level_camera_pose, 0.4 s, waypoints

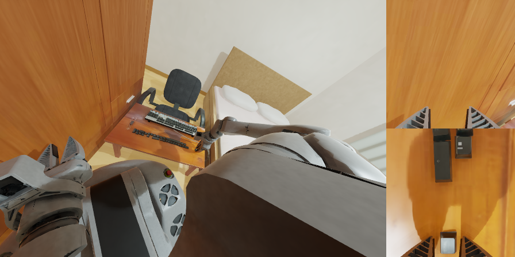R 323 669 461, 1 99 14, 10 -14 99, 25. L -251 402 184, -55 36 75, 70 -30 65, 35. Base. Head -43 54. Camera 687, 29 67 68, 92 -40 0
R581667365501599514510486599025 L437600296445536575570470565035 B500500500 E500500

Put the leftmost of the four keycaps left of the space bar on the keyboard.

R581667365501599514510486599015 L437601296445536575570470565036
